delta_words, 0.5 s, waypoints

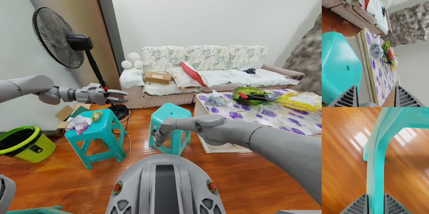R -26 824 455, -16 97 19, 58 -6 81, 20. L -221 306 486, 93 24 28, 30 -94 -17, 52. Base. Camera 982, 0 62 79, 100 0 0

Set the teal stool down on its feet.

R left 2 down 8 away 1 tipaway 1 ccw 1 close 20 L right 0 tipnear 1 open 2
